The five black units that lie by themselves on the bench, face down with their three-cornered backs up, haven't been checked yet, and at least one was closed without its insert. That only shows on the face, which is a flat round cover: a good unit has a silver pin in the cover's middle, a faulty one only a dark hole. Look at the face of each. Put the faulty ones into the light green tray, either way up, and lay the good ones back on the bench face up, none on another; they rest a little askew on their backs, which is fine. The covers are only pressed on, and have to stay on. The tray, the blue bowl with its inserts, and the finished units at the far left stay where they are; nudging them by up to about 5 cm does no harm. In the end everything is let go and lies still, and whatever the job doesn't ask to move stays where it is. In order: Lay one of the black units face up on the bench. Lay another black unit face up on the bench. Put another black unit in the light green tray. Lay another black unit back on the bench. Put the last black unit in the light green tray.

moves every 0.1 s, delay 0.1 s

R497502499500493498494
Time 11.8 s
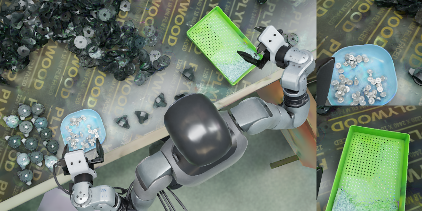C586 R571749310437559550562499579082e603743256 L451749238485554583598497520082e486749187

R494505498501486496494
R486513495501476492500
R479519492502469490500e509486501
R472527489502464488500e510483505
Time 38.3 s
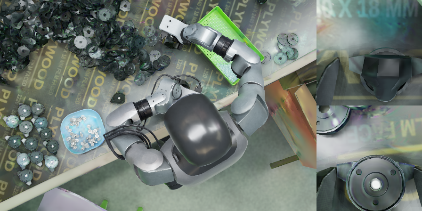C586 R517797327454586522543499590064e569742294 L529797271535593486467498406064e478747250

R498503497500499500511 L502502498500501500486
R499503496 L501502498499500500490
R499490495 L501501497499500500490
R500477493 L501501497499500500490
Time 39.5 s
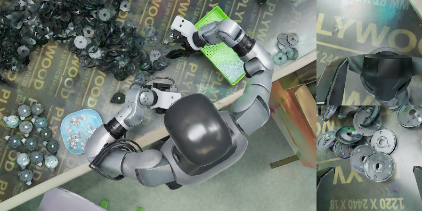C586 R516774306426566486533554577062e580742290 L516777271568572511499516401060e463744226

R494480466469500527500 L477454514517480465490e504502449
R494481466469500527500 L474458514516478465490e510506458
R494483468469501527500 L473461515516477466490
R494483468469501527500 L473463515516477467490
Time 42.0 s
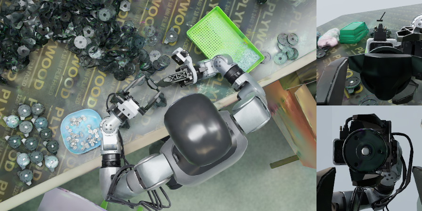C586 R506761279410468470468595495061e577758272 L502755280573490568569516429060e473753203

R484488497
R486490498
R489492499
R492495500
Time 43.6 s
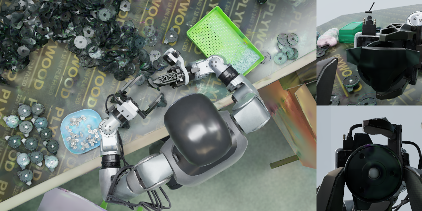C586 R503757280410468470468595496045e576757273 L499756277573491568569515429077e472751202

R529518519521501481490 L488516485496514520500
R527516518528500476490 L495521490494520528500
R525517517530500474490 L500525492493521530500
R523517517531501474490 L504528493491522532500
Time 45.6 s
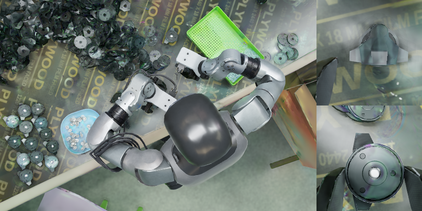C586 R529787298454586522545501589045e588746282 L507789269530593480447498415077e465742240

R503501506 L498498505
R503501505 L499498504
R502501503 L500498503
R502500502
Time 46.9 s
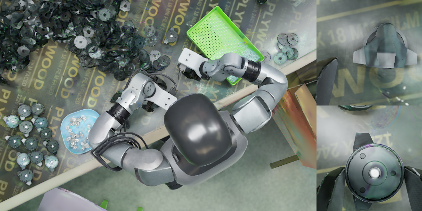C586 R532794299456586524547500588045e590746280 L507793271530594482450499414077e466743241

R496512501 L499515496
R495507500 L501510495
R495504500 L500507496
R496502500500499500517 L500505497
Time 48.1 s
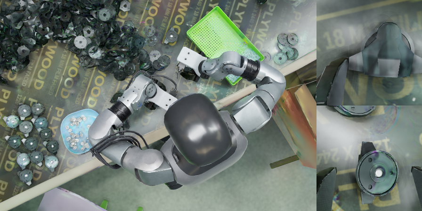C586 R529786299452585521548505588060e589745281 L508797271530594483449500414060e466740242

R487461481474498523500e514484503 L497477498
R486470483471500525500e515489497 L497462500503494490490
R484473485470500526500 L498454506507487479490
R482477485469500528500 L498455507509481471490
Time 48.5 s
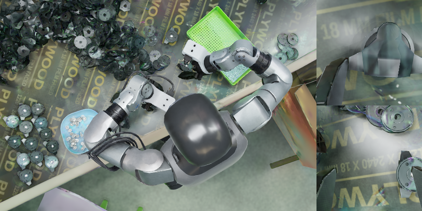C586 R525775292431572493540545580060e592743281 L504788269538591485458502409060e462737237

R485480487471500527500 L502457509511481468490
R487484490472501525500 L501460511512480468490
R487485490472501525500 L500461513512479468490
R486487490471501525500 L497464514512478468490
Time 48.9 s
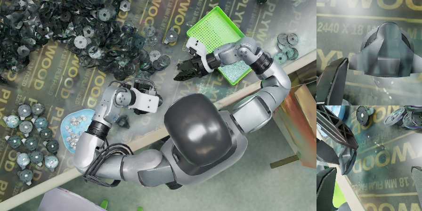C586 R520768287412540473519580557060e591746278 L503777270569572506488520403060e458734223

R486489488471500525500 L496465515512478468490
R485490488471500525500 L495467515512477468490
R485491487471499524500 L494468515512476469490
R485491488473499522500 L493470515512476470490
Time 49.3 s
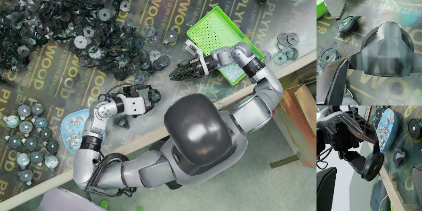C586 R514764283406500467492597524060e587752275 L501769273585540534525526407060e459735214

R485491490475499521500 L494471516512476470490
R486493492480499517500 L495474516511478472490
R488495493485499513500 L497477515511479474490e514522488
R493497495492499507500 L499483514509483480490e513521492
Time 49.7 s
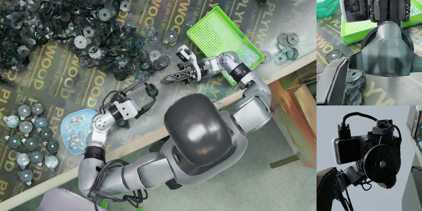C586 R509761281409472470471596499060e581756273 L501763277580507559557520420060e462740209

R497497497496499503500 L500486513507487484490
R498497497 L498489509505493492490
R498497497 L498493504503496496490
R498497498 L498496502
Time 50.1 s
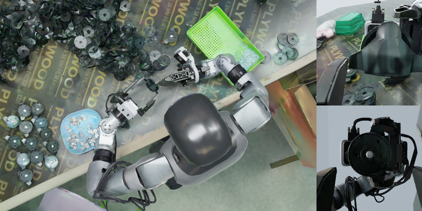C586 R509761280409470471470595497060e579757273 L501760279574494568567516428060e465745207

R498496498 L499496502
R499496498 L499496502
R499497499 L499496501
R499498499 L500496501
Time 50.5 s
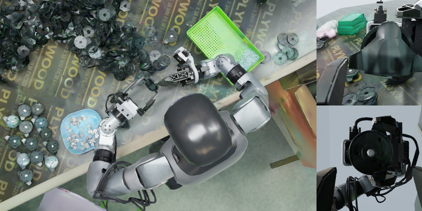C586 R509761280410469471469595496060e579757273 L500760280573494568568516429060e465745207

L500497501
L500498500
hold
hold
hold
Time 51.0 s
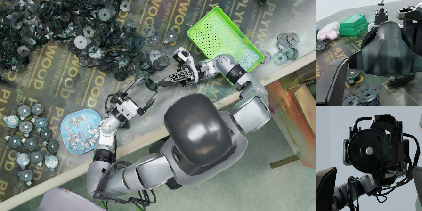C586 R508760280410469471469595495060e579757272 L500759280573493568569517429060e465745207

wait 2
R494497498501501501500
R488493496
R484490495502502501500
R484490496502503501500
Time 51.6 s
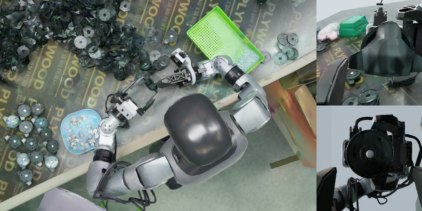C586 R505759278410468471468595497060e577758271 L500759280572493568569517429060e465745207

R487492497
R490496498
R494498499
R495498500
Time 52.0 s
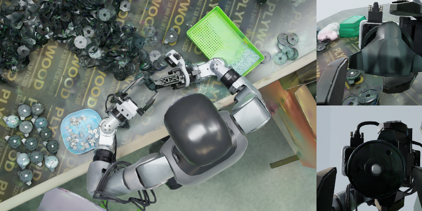C586 R501757277410468472467594498060e575759270 L500759280572493568569517429060e465745207

R497499500500500500474
R499499501500500500474
R500500501500500500485
R500500501500500500489
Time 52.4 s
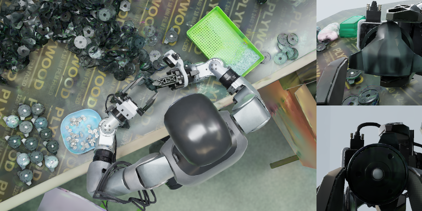C586 R500756277410468472467594498045e575759270 L500759280572493569569517429060e465745207

R500500501500501500490 L500500500500500500519
R500501501500501500490 L500501500500500500519
L500501499500500500512
L499501499
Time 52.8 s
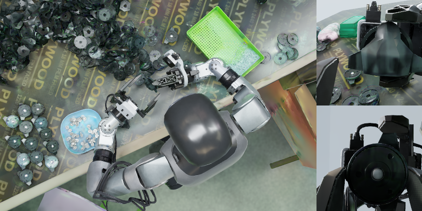C586 R500756277410468472467594499045e575759270 L500759280572492569569517429077e465744207

R510505504501499499490 L489503490
R519510508503499499490 L480505481
R521515507514495495490 L472510474497505510500
R518516503524491493490 L469513472496511519500
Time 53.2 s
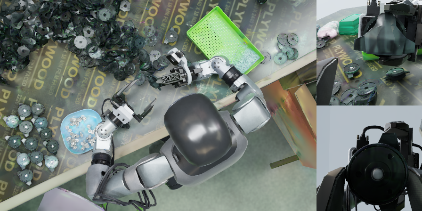C586 R505758279410470469468595503045e577757273 L495761274574496567566518427077e464741205

R514516499532488491490 L472517473494517528500
R512516497535487491490 L476518477493519531500
R510516497537487491490 L480521479492520533483
R509516497537487491490 L482524479491521534483e495488504
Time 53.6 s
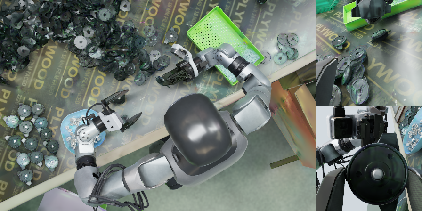C586 R510764279414496449475590535045e581752280 L487766265583528548539532413070e461734205

R508516498537487491490 L483525480490520534490
R508516498538487491490 L482524483491520535500
R507518500538487491490 L484523484491521536500
R506518500538487491490e501491509 L485524484491520536500
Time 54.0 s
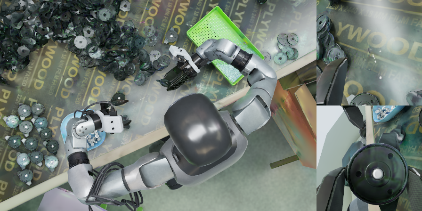C586 R513770278425529441475570566045e583747285 L483774260574564522502531405061e459730207

R505519501538488491490e499492508 L486526484491520536500
R506520503539488491490 L487527486491520535500
R506521504539488491490 L488526489492519533500
R505522505539488491490 L490526490492517531500
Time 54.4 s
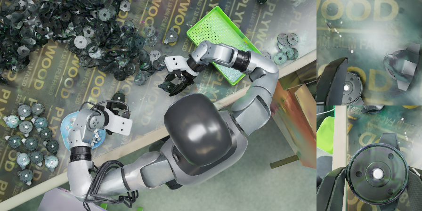C586 R515776277439560448467540586045e582744288 L479782255545589500468516407061e458729210

R505524505537489491490 L493522493494513525500
R504525506534490492490 L494519496496510520500
R503523507528493494490 L495511499498505512500
R502520508522495496490 L496505500499502506500
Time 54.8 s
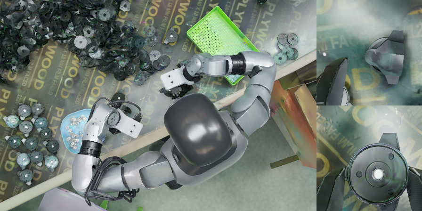C586 R517784276452581468456510589045e579742291 L479789252522597490453501412061e458732212

R500512508514498498490 L497501501
R499505508508500500490 L498501502
R498500508504501501490 L498501502
R497498508504501501490 L498501502
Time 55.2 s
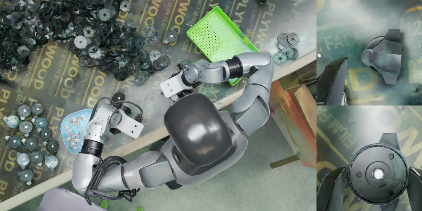C586 R518788277455585474454503589045e578742291 L478789252520597489452500412061e458732213

R497499508504501501490 L498501502
R498499508504501501490 L498500501
R498499506
R498499504
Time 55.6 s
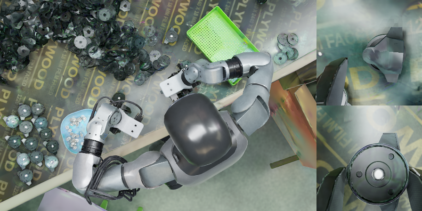C586 R517788278454586476454501589045e578742292 L478789253520597489452500412061e458732213

R499499503
R500499502
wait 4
R502509501 L498507501
R504518502 L497514502
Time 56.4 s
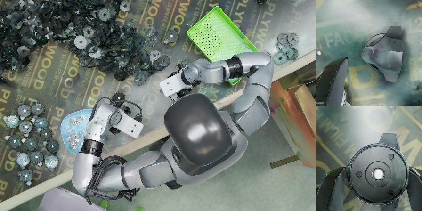C586 R517788279453586477455499589045e578742291 L477789252519597489453500412061e458733213

R505525501 L497520501
R505526500 L498521500500499500500
R501520499 L500518499
R498515497 L502514499
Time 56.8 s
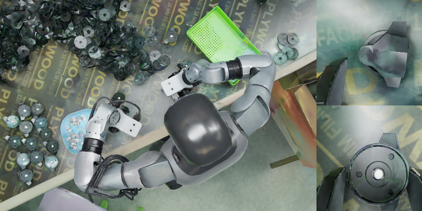C586 R518795280454586478455499589045e579743290 L476796253519598489454499411061e459735214

R498510495 L503509499
R499507495 L503507498
R500504496498500499517 L503504499
R500503495498500499517 L503503499
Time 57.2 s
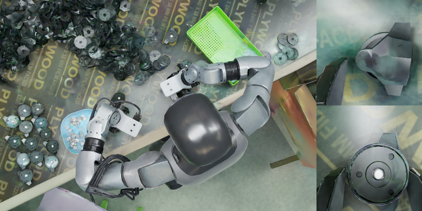C586 R517797280453586478455499589049e579744289 L476798253518598489454499411061e459737214

R501503496498500499511 L503502499500501499472
R500502496 L503502500500501499472e498497503
R501489496 L503502500500501499485e498497503
R501475496 L504502499500500499489
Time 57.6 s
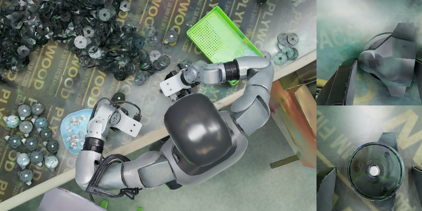C586 R517797280454586478456499590060e579744290 L476798253518598490452499412045e459736215

R501458496490502502500 L503502498500499499489
R502450496483505504500 L503502498499500499489
R502454497472509506500 L505489500
R501461496465512508500 L506476501
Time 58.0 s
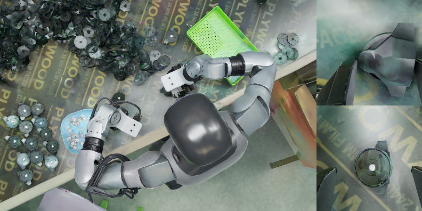C586 R518782279450580468460511591060e581742291 L476798253518598490453499411045e459735214

R499469498462514509516 L512461509503494489490
R498473500462514510516 L515454517506486480490
R497477501461514511509e505514485 L520454521508481471490
R497479500461515511500e502517484 L524456524510480468490
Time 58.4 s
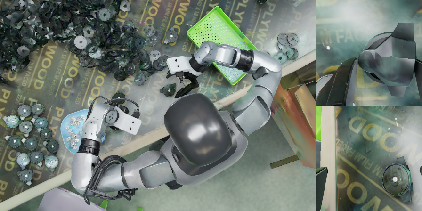C586 R518774278436555447472548583075e584743287 L480784256537593496466509406045e458731213

R497481501461515510500 L522461525510479468490
R498482502461514510500 L521463526510478468490
R497483501461514510500 L520466526510478468490
R496485501461514510500 L519467526510478468490
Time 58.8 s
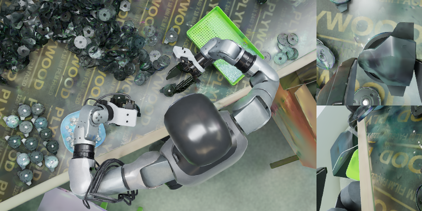C586 R516768279421522443479578559075e584749281 L488773263567572518499526403045e458729210

R494485500461514510500 L518469526510478468490
R494486500460514510500 L518469527511478468490
R493487500463514510500 L518471527511478468490
R491489500466513509500 L518472527511478469490
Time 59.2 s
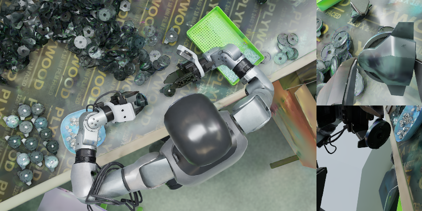C586 R513764278411489456477594523075e582754275 L494765271580540545536528411045e460732207

R491490499473510507500 L518475524510480471490
R491491499479507506500 L517478522509482473490e513528495
R495493499487503504500 L513484517508486479490e513526496
R498496498493501503500 L509488514506489484490
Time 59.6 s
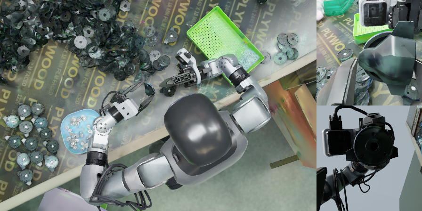C586 R510761278408474470472596502075e580758269 L500759279575508566564518425045e463739205

R501497498496500502500 L504492508504495493490
R500497498497500502500 L504494503503499497490
R500497497497500502500 L503496500
R500497497497500502500 L503496500
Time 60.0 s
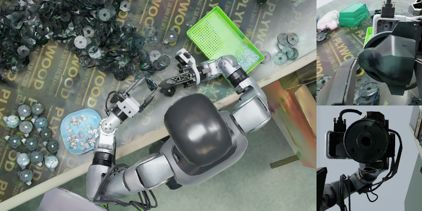C586 R510761279408474470472596501075e579758269 L501758281571502570569516429045e465743204

R500498498 L503496500
R500498498 L503497500
L502497500
L501497500
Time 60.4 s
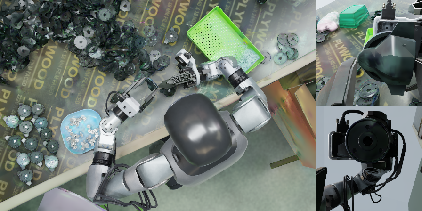C586 R510761278409472471471596499075e579758268 L501758281572501570569516429045e465743204

hold
hold
hold
hold
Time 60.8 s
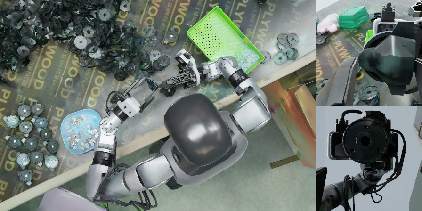C586 R510760278409472471471596499075e579759268 L501757281572501570568517429045e465743205

R494496498
R488492496501499500500
R485489495
R484488497502499501500
R486491497
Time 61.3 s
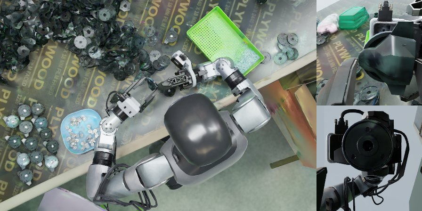C586 R505758276409472470471596499075e577759267 L501757281572501570568517429045e465743205

R489493498
R492496499
R494496500
R497497501501500501475
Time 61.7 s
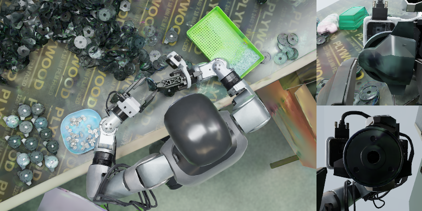C586 R502757275409472469471596500075e574760267 L501757281572501570568517429045e465743205

R498498501501500501475
R499498501501500501486
R499499501501500500491
R499499501501500500491 L500500500500500500519
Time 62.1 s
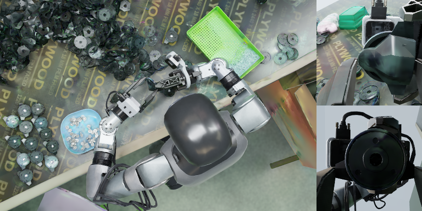C586 R502756275409471469470595499060e574760267 L501757281572501570568517429045e465743205

R499500501501500500491 L500500500500500500519
L500500500500500500513
L499500499
R510504508 L490501492
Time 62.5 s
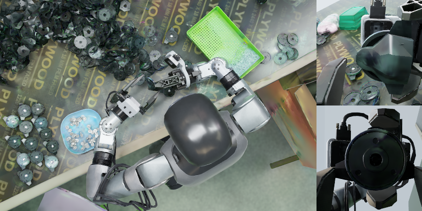C586 R501756275409471469470595500060e575760269 L501757281572501570568517429062e465742204

R521506517 L481502486499499500500
R534511532507502491490 L476503486496498502500
R542513542513504483490 L477502490495497505500
R546513547520506475490 L485501495497498503500
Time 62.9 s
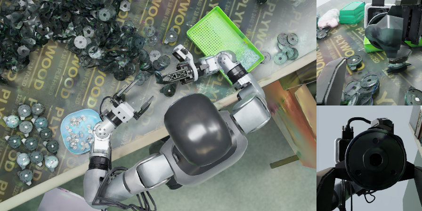C586 R512760284407483468480598508060e581755274 L495758276571507570568517429062e464739202

R546513548523507471490 L493500499
R544514548525508469490 L497500501
R542513548526508469490 L498501501
R540514546526509468490 L498500501
